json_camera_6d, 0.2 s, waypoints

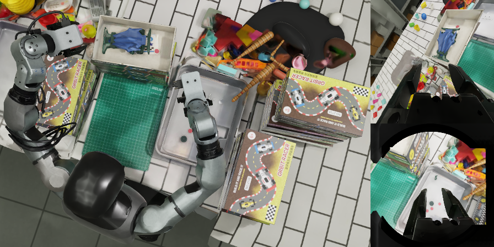R 20 -92 1116, -10 -45 89, 98 -18 1, 29. L -282 -234 1021, 52 -36 78, 27 93 25, 54. Camera 1256, 0 -14 -99
{"right": {"position": [0.020, -0.092, 1.116], "rotation": [-0.157, -0.874, -0.461, 0.983, -0.184, 0.014], "gripper": 0.029}, "left": {"position": [-0.282, -0.234, 1.021], "rotation": [0.811, -0.078, -0.580, 0.266, 0.932, 0.247], "gripper": 0.054}}

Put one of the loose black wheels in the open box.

{"right": {"position": [0.020, -0.073, 1.140], "rotation": [-0.243, -0.887, -0.393, 0.961, -0.275, 0.027], "gripper": 0.030}, "left": {"position": [-0.282, -0.234, 1.021], "rotation": [0.811, -0.078, -0.580, 0.267, 0.932, 0.247], "gripper": 0.055}}
